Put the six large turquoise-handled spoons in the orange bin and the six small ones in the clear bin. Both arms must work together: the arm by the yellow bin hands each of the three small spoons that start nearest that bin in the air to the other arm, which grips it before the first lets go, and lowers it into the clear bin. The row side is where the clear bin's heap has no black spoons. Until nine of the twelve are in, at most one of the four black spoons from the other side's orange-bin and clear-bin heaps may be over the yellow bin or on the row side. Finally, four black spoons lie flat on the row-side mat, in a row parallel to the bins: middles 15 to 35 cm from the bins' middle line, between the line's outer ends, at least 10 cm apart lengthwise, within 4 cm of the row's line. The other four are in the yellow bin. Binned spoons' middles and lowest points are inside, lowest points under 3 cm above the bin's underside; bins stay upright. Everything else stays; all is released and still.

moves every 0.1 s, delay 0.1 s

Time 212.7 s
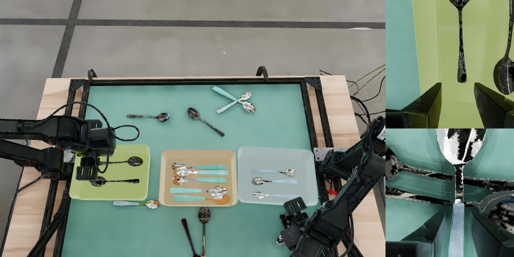C565 R580751274501600500467500594022 L416729334503599514500514401030

hold
hold
R500500500500501500478
R500500500500501500478
R500500500500500500490
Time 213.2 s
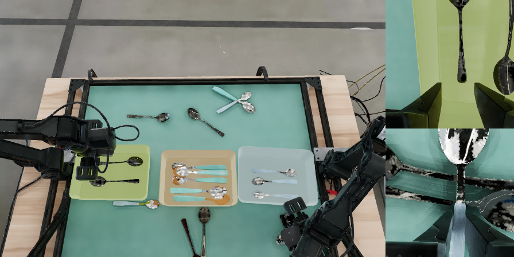C565 R580751275501600500468500595010 L416729334503599514500514401030

R500500500500500500490
R500500500500500500490
hold
R500495500
R500489501
R499485500
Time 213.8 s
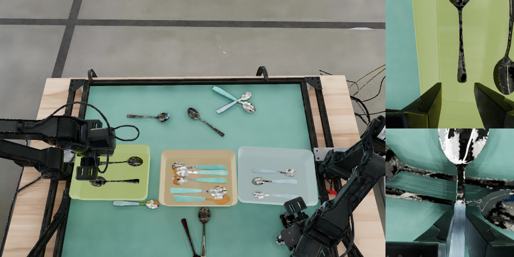C565 R580750275501600500468500595010 L416729334503599514500514401030

R500485500
R500485499
R500485499
R500485499
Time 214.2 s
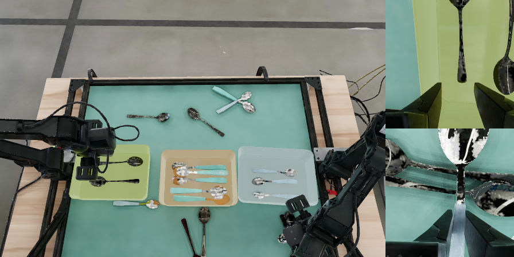C565 R580744275501600501468500595010 L416729334503599514500514401030

R500485499
R500485499
R500485500
R499490500
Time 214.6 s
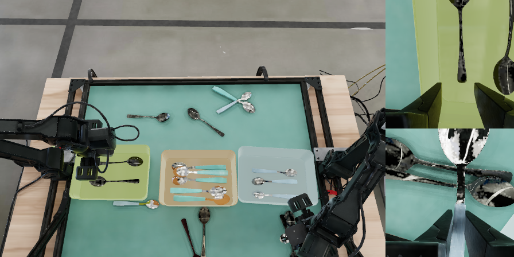C565 R580738275501600501468500595010 L416729334503599514500514401030

R499496499
hold
hold
R497497503500502500491
R489492512500505500491
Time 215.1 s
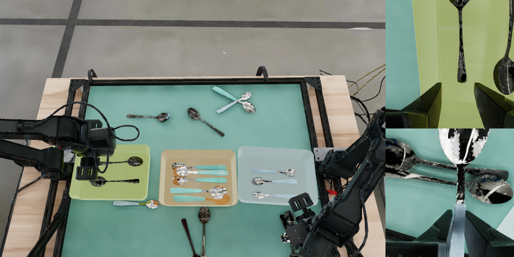C565 R580737275501600500468500595010 L416729334503599514500514401030

R480486525500510500491
R477482537500514500491
R478478545500517500491
R482477549500518501491
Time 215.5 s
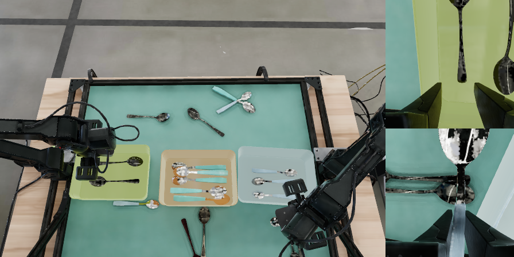C565 R572730288501600501487500599010 L416729334503599514500514401030

R488478549499518501491
R495482544500516500491
R499485534500512500491
R501491520500507500491
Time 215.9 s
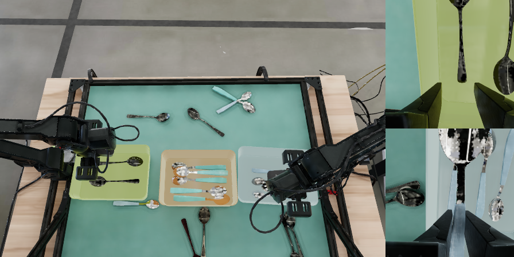C565 R569723306501600501509499600010 L416729334503599514500514401030

R501496508
hold
hold
hold
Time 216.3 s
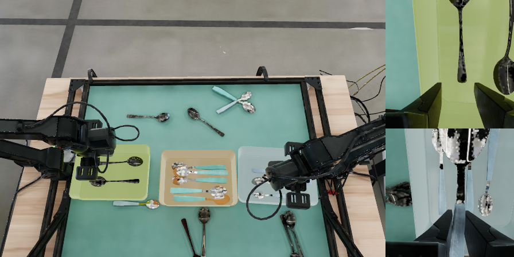C565 R569722308501600500512500599010 L416729334503599514500514401030

hold
R498506499
R495521498
R494540498
R496552498
R500553500
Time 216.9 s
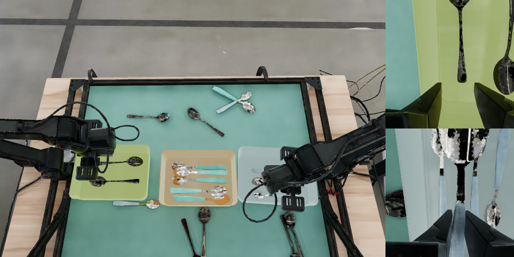C565 R568735307501600500512500599010 L416729334503599514500514401030

R503545501
R504530502
R502513501
R500503500
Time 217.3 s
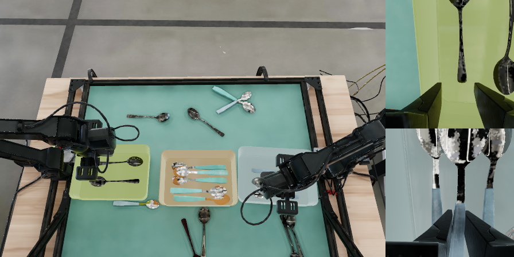C565 R569748308500600500512500599010 L416729334503599514500514401030

hold
hold
hold
R501500500500500500521
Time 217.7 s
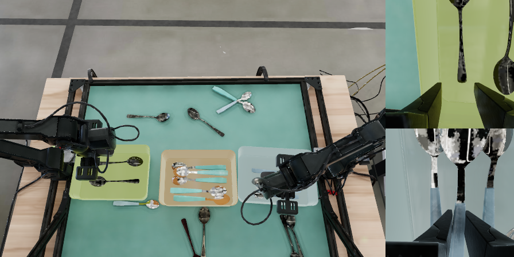C565 R569748308501600500512500599010 L416729334503599514500514401030

R500500500500500500521
R500500500500500500516
hold
hold
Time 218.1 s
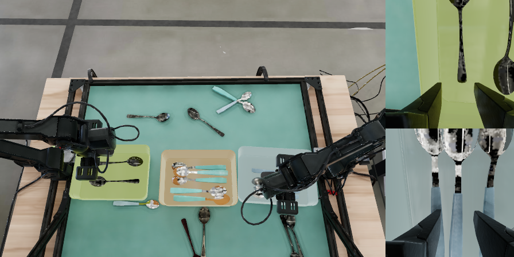C565 R569748308501600500512500599029 L416729334503599514500514401030

hold
hold
R500494500
R500489500
R500486500
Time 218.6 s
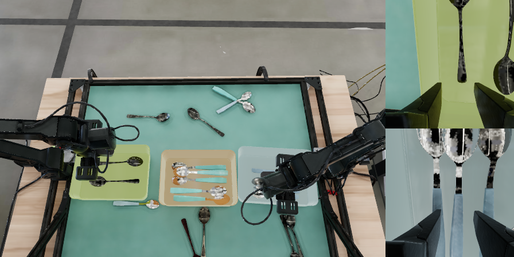C565 R569746308500600500512500599029 L416729334503599514500514401030

R501487500
R501487500500492500500
R500487500500485500500
R500486500500481500500
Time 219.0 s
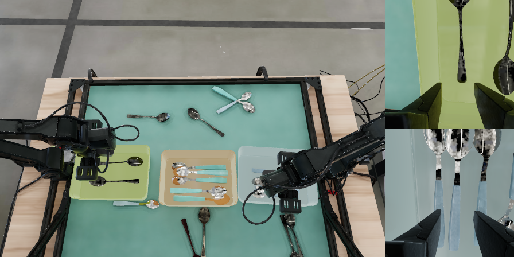C565 R569741308501600500501500600029 L416729334503599514500514401030

R500486500501482500500
R501492500501489500500
R500497501500496500500
hold
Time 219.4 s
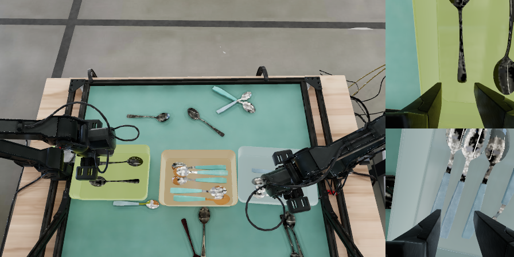C565 R569737308501600500485500599029 L416729334503599514500514401030

hold
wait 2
R498500501
R494498503
R487496505500498500500
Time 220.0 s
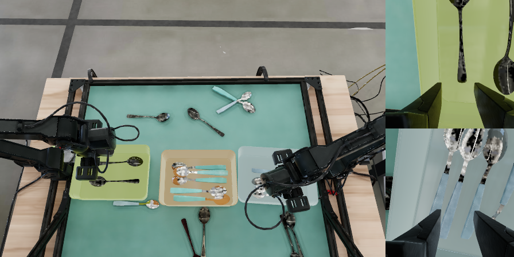C565 R568737308501600500485500599029 L416729334503599514500514401030

R479493509500497500500
R474492514501496500500
R469491519501495500500
R465492525501494500500
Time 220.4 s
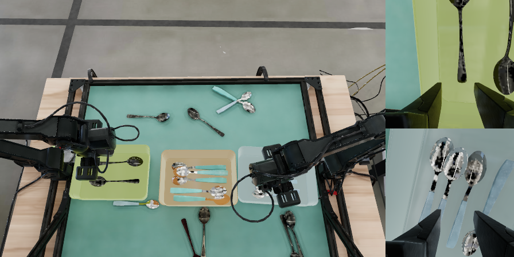C565 R558734313501600500480500598029 L416729334503599514500514401030

R462492532500494500500
R462494539500493500500
R463495546501493500500
R465497552501493500500
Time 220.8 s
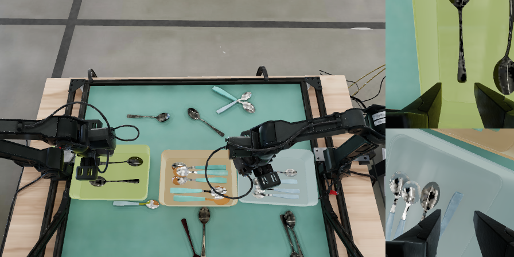C565 R543732329501600500471500596029 L416729334503599514500514401030

R469499558501493500500
R475501563501492500500
R481503566501492500500
R487505566500493499500
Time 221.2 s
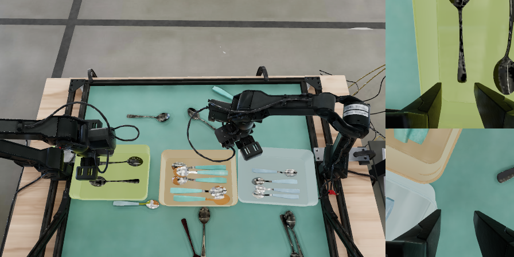C565 R532732353501600500461500592029 L416729334503599514500514401030

R493506565500494499500
R499508561500494500500
R503508556501495500500
R505508548501495500500
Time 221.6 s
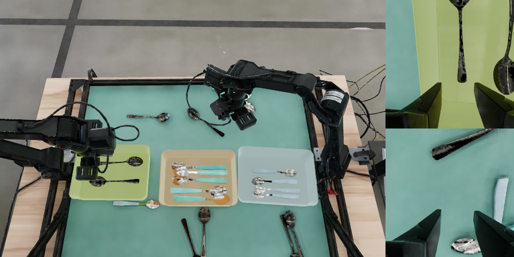C565 R531735378501600500454501589029 L416729334503599514500514401030

R507506540500496500500
R506505529
R504504517500499500500
R501502506
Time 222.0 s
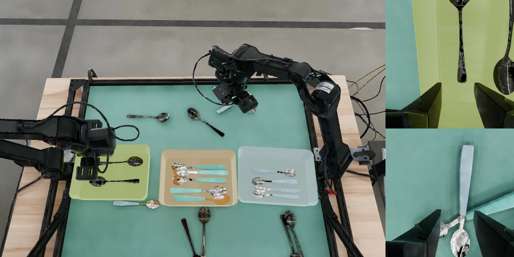C565 R534738390501600499451501587029 L416729334503599514500514401030

hold
hold
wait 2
R498505500
R496510501
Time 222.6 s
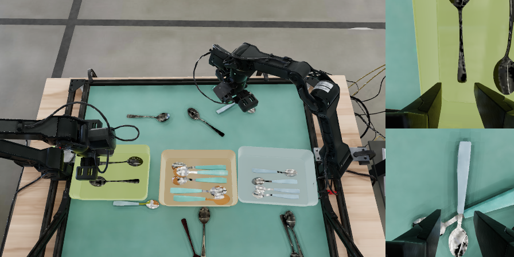C565 R534738391501600500451501587029 L416729334503599514500514401030

R496510501
R496509501
R496508501
R496508501500501500500
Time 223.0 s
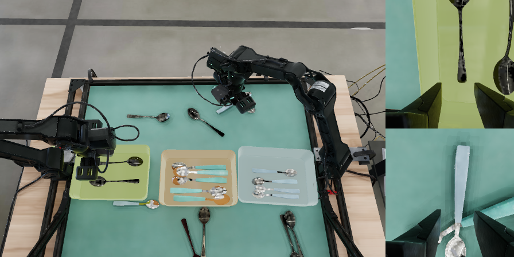C565 R532742391501600500451501587029 L416729334503599514500514401030

R497508500
R497507500
R498507500
R498505500
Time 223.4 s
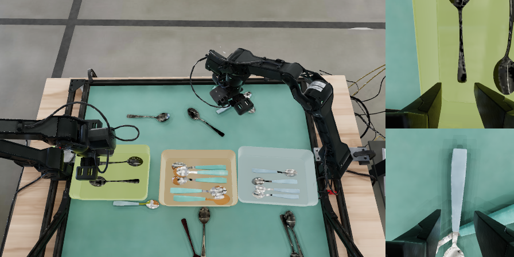C565 R531745391501600500451501587029 L416729334503599514500514401030

R499505500500501500500
R500505500
R500505501
R499505500
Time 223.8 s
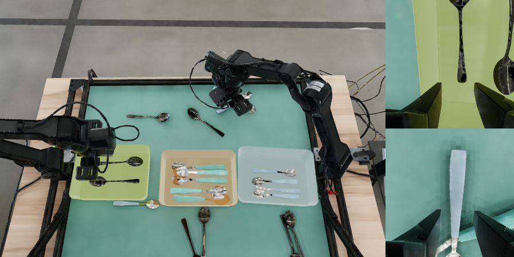C565 R531747391501600500452501588029 L416729334503599514500514401030

R500504500
R500503499
R500503500
R500504500
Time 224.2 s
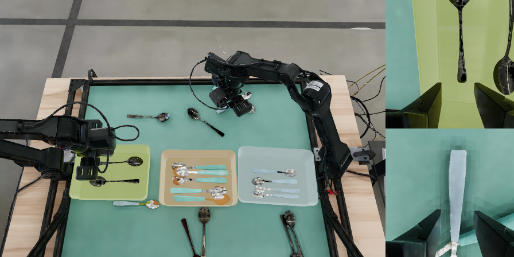C565 R531748391501600500452501588029 L416729334503599514500514401030

R500504500
R500504500
R500505500
R500505500
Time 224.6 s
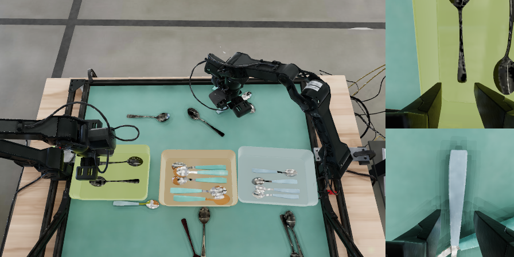C565 R531750391501600500452501588029 L416729334503599514500514401030

R500505499
R500504499
R500503499
R500502500
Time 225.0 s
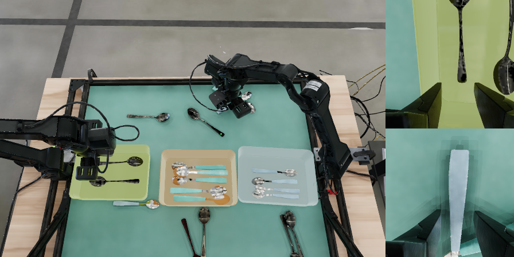C565 R531751391501600500452501588029 L416729334503599514500514401030

hold
hold
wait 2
R500500500500501500470
R500500500500501499470
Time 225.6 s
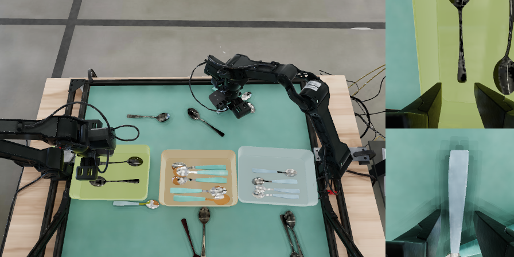C565 R531751391501600500452501588017 L416729334503599514500514401030

R500500500500500500483
R501500500500500500490
R501500500500500500490
R500500500500500500490
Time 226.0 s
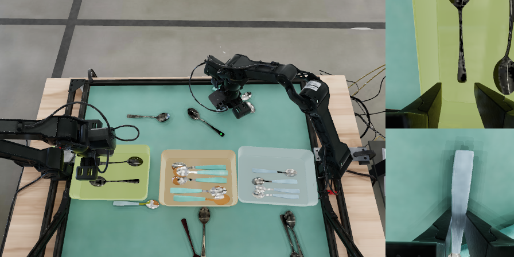C565 R530751391501600500453501588011 L416729334503599514500514401030

R500495500
R500489500
R500486499
R500485500
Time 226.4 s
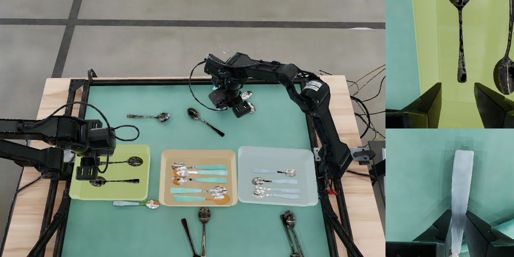C565 R531748391502600499453501588011 L416729334503599514500514401030

R501486499
R500485500
R500485500500508500490
R500485500500515500490
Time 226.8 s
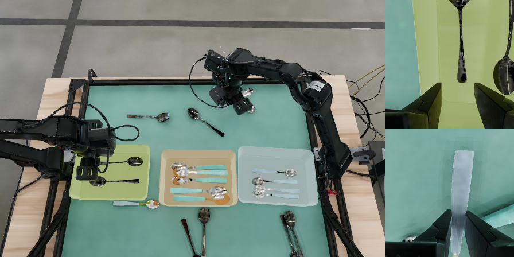C565 R531743391502600499454501589011 L416729334503599514500514401030

R500491500500511500490
R500496500500504500490
hold
hold
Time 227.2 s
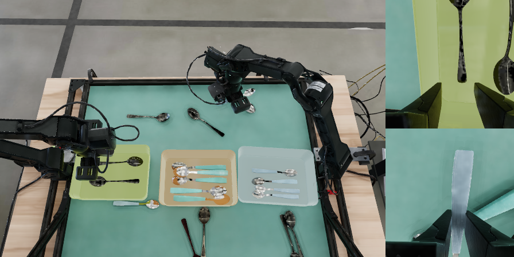C565 R531740391502600499465501594011 L416729334503599514500514401030

hold
R500499497
R499496486500502500490
R499492472501504500490
R501488459501507499490
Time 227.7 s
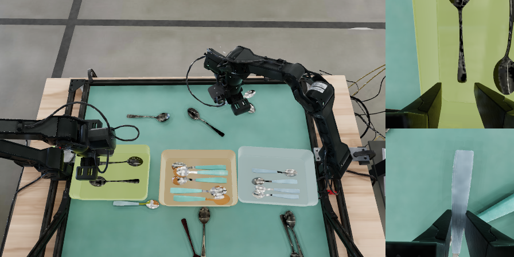C565 R530739386502600500467501594011 L416729334503599514500514401030

R505486450502509499490
R510486443502510500490
R517488439502510500490
R523490439503511500490
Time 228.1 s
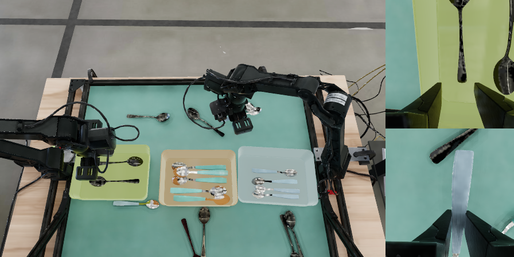C565 R534733363503600503479498598011 L416729334503599514500514401030

R529493441503512500490
R533497446503511501490
R536500452502511502490
R536503461502510502490
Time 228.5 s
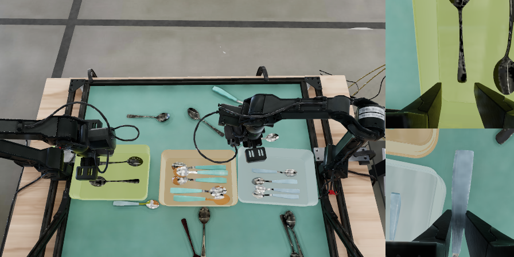C565 R546730341503600508494492600011 L416729334503599514500514401030

R533504469503509502490
R529506477502507502490
R522506484501506501490
R513504492501504501490
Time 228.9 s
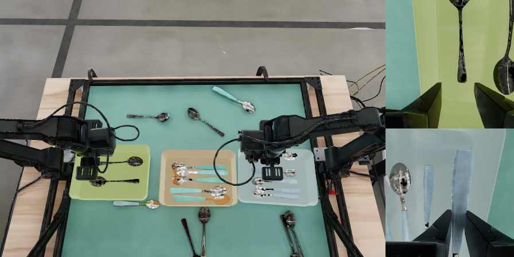C565 R558732331502599511505489599011 L416729334503599514500514401030

R505501497
hold
hold
hold
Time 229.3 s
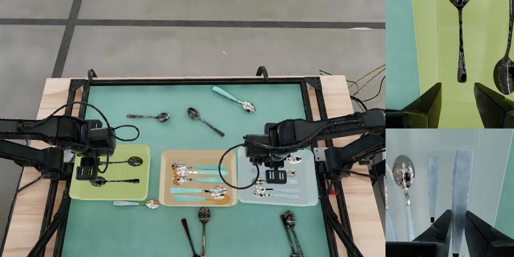C565 R559732330502599512507488599011 L416729334503599514500514401030

hold
R499510500
R497531500
R498546500
R501540500
R501518500
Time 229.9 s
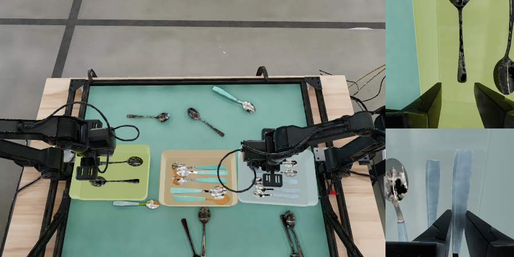C565 R559747330501599512507488599011 L416729334503599514500514401030

R500504500
hold
hold
hold
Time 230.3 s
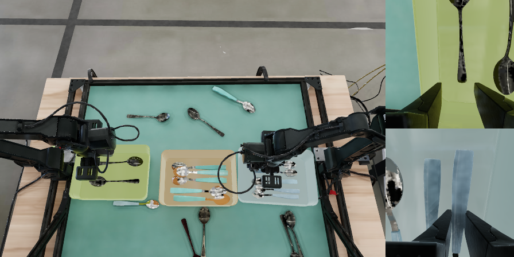C565 R559747330502599512507488599011 L416729334503599514500514401030

hold
R500500500500500500520
R500500500500500500520
R500500500500500500516
hold
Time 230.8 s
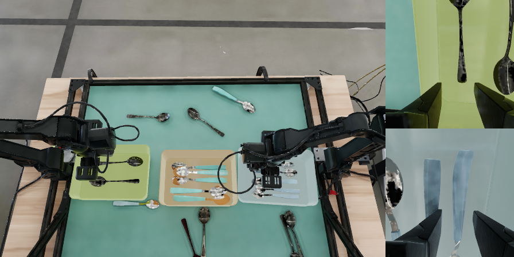C565 R559748330502599512507488599029 L416729334503599514500514401030

hold
hold
hold
R500494500
R500489500
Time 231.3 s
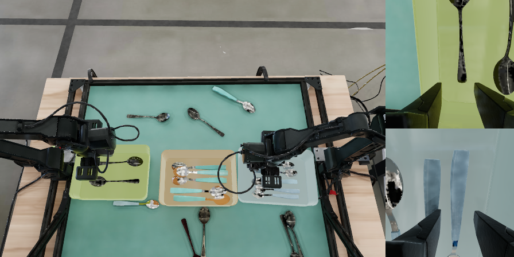C565 R559747330501599512507488599029 L416729334503599514500514401030

R500486500
R501487500
R500487500
R500486500
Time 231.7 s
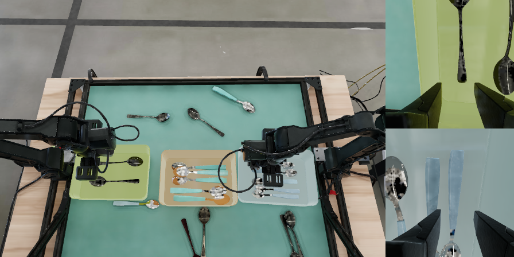C565 R559742330502599512507488599029 L416729334503599514500514401030

R500486500
R500486500
R501487500
R501487500
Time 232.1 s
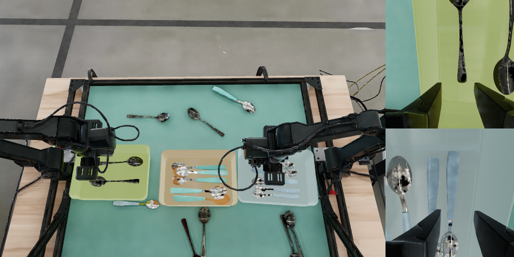C565 R559736330502599512507488599029 L416729334503599514500514401030

R500492500
R500497500
hold
hold
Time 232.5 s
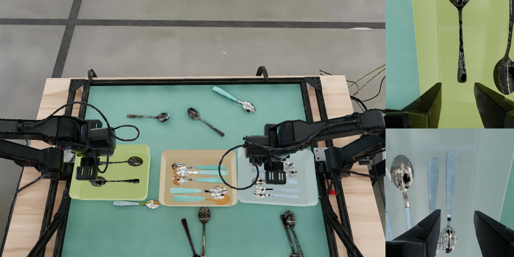C565 R559734330502599512507488599029 L416729334503599514500514401030

R496498502
R487496509499504500500
R474493521498508501500
R463492534497512503500
R456492547497515504500
